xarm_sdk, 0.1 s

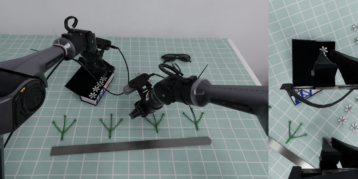R 345 -10 35, 32 28 -90, 63 -78 -1, 22. L 505 149 52, 32 -12 -94, -35 -94 0, 27. Camera 26 34 542, 63 -3 -78, -1 -100 4
right.set_servo_cartesian([344.5, -9.9, 34.9, -179.3, -25.2, 38.8])
right.set_gripper_position(184)
left.set_servo_cartesian([505.4, 149.4, 52.5, 179.9, -20.0, -20.4])
left.set_gripper_position(233)

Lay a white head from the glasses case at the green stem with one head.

right.set_servo_cartesian([344.4, -12.9, 34.7, -179.7, -25.2, 39.2])
right.set_gripper_position(125)
left.set_servo_cartesian([505.5, 149.5, 52.5, 180.0, -20.0, -20.4])
left.set_gripper_position(232)
